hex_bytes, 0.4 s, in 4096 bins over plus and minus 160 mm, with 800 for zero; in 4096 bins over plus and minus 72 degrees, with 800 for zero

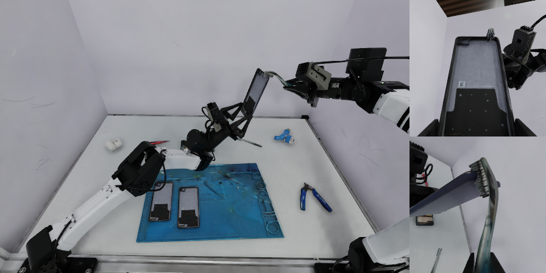R 260 283 573, -78 23 58, 28 -71 65, 15. L 139 380 575, 70 -70 18, 25 0 -97, 73. Camera 656, 1 65 76, 100 -1 0

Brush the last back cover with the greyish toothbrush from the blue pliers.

72095B9CA800801800FFF80780D7FF80080080055B
